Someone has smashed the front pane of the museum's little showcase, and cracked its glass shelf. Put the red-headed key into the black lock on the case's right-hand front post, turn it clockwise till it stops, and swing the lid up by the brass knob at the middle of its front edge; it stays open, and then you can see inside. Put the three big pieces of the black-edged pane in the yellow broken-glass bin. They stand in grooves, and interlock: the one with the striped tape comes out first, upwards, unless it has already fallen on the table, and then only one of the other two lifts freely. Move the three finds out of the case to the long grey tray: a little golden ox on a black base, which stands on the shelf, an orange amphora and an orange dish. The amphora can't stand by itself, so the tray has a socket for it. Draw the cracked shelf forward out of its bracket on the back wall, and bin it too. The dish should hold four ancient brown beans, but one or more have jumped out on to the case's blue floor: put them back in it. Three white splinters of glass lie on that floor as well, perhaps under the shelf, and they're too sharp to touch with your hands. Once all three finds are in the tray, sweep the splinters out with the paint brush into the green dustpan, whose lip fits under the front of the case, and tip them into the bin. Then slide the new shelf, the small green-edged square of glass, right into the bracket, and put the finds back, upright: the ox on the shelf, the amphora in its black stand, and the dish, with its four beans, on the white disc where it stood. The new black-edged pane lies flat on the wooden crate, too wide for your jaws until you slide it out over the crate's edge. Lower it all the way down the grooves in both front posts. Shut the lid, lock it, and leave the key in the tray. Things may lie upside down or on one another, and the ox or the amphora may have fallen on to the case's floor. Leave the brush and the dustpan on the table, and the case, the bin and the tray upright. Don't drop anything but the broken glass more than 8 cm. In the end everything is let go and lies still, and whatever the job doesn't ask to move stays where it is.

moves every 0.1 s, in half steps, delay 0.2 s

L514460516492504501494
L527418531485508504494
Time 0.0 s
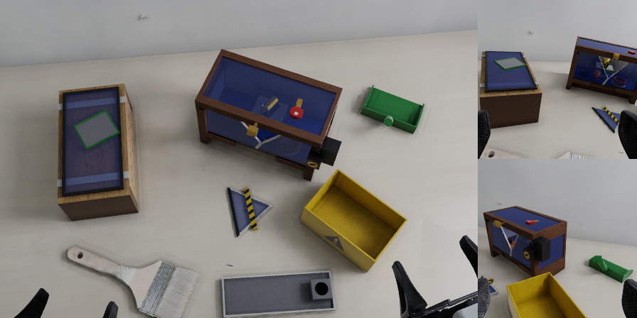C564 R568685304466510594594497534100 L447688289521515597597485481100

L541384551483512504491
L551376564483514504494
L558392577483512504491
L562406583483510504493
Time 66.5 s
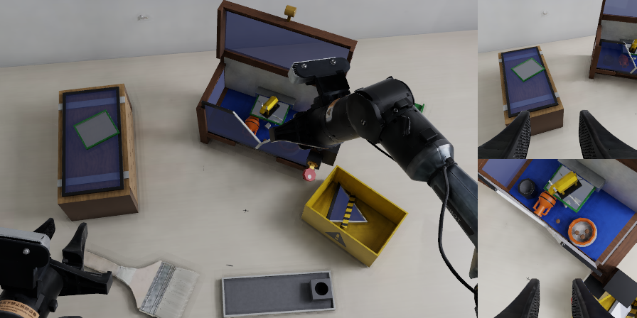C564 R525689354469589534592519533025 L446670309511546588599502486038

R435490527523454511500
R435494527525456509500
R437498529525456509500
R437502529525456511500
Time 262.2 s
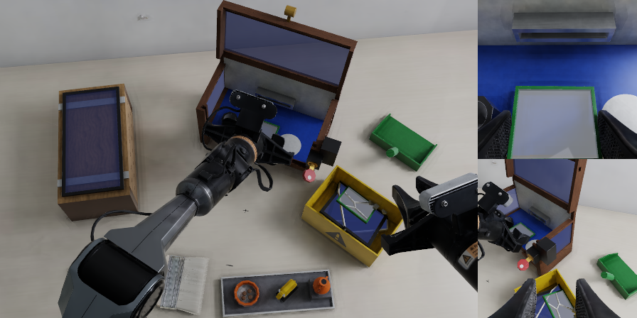C564 R559672323468548582593499537030 L512725375524571567593503464066

L513468511509500495500
L509474507506500497500
L506484503
L502492500
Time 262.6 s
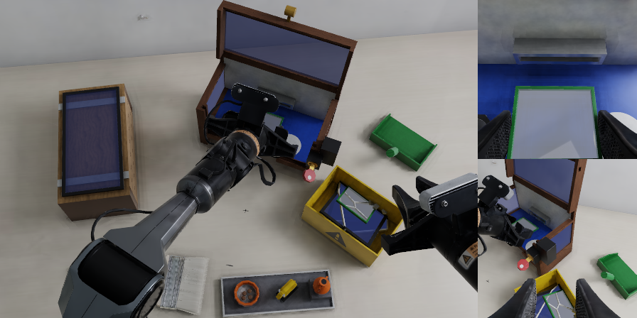C564 R559672323468548582593499537030 L513721377526568569593501464066

hold
hold
hold
hold
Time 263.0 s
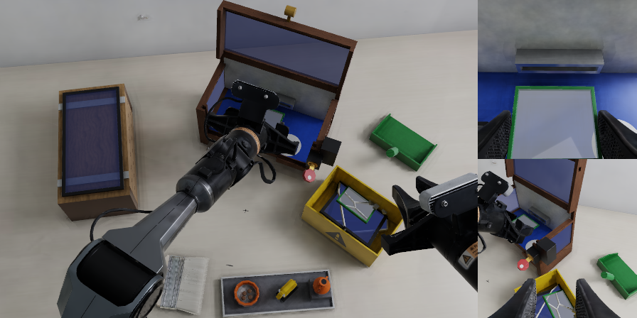C564 R559672323468548582593499537030 L514719378526566570593501464066

L504500504
L507498509500500498500
L507500509
L505510507
L503516506
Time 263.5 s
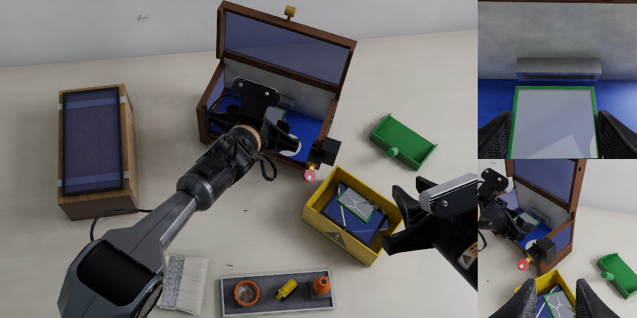C564 R559672323468548582593499537030 L514717379527565571593501464066

L501518508
L501518508
L500518504
L498518500
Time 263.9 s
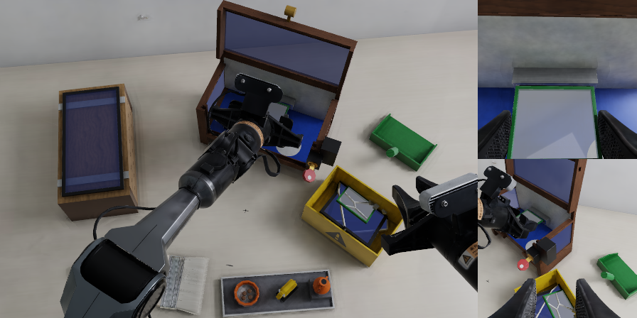C564 R559672323468548582593499537030 L516717381528564572593500464066

L498518498
L498518496
L498518498
L498514498
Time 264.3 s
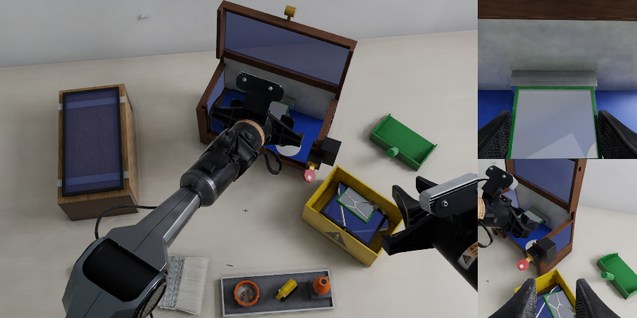C564 R559672323468548582593499537030 L516717381528564571593500464066

L498510498
hold
hold
hold
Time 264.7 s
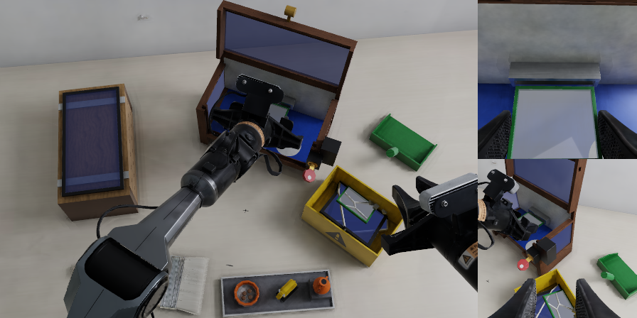C564 R559672323468548581593499537030 L516719381527566570593501464066

L502498502
L504496504
L508496505
L510498501
L510500501
L510502503
